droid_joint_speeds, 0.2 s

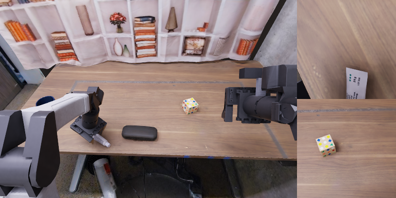R joints 0 73 72 -42 1 1, 337 -249 223, 73 -1 -69, -1 -100 1, 74. L joints -1 111 77 -50 -20 -62, 360 266 30, 11 34 -93, 89 -46 -6, 51. Camera 16 32 636, 69 1 -72, 2 -100 0

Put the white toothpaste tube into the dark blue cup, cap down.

[0.00, 0.00, 0.00, 0.00, 0.00, 0.00, 0.00, 0.43, 0.63, 0.88, -0.75, 0.75, 0.38, 0.32]
